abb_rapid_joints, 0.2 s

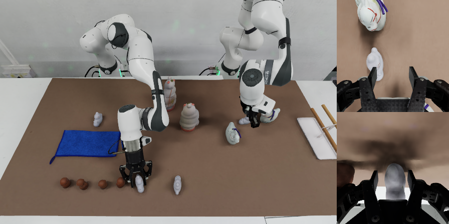R joints 56 57 -43 -87 72 166 146, 791 -153 14, 65 10 -75, -16 99 0, 54. L joints -29 3 12 -126 22 119 -120, 505 397 85, -7 35 -93, 99 11 -3, 58. Camera 1036 -40 875, -59 2 -80, 1 100 2
T_ROB_R: MoveAbsJ [56.1,56.7,-43.2,-87.5,72.3,166.2,146.2], vmax, fine, tool0;
T_ROB_R: g_MoveTo 54.3;
T_ROB_L: MoveAbsJ [-29.1,2.6,11.7,-125.6,22.0,119.1,-119.7], vmax, fine, tool0;
T_ROB_L: g_MoveTo 58.2;

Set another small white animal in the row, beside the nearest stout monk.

T_ROB_R: MoveAbsJ [58.6,53.6,-45.1,-90.5,71.7,165.5,146.5], vmax, fine, tool0;
T_ROB_R: g_MoveTo 54.4;
T_ROB_L: MoveAbsJ [-29.2,-2.5,11.6,-136.4,25.0,125.8,-123.1], vmax, fine, tool0;
T_ROB_L: g_MoveTo 57.8;
